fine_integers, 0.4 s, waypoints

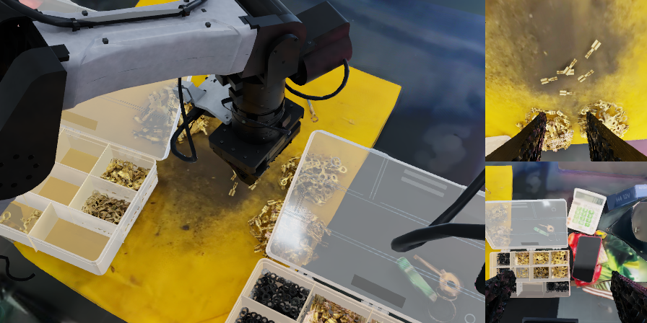R 281 -276 306, 47 1 -88, 1 -100 0, 94. L 387 47 55, -1 0 -100, 99 -11 -1, 41. Camera 18 -161 739, 45 28 -85, 52 -86 -1
28097,-27589,30567,-30428,-163,-7672,9400,38654,4698,5474,-23373,-20889,77,4054

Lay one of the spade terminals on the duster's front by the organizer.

28095,-27588,30571,-30427,-162,-7673,9400,39021,5050,3870,-23659,-20594,89,3262
